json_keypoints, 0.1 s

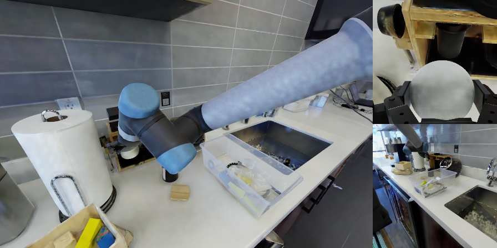R 682 391 334, 64 3 -77, 5 -100 0, 62. Camera 232 462 636, 73 -52 -45, -58 -82 2
{"arm": {"points": [605.4, 387.5, 426.1, 679.7, 432.6, 333.7, 683.5, 350.1, 333.4]}}

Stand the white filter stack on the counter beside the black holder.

{"arm": {"points": [558.5, 390.5, 320.9, 636.4, 406.1, 228.5, 633.4, 363.6, 228.6]}}
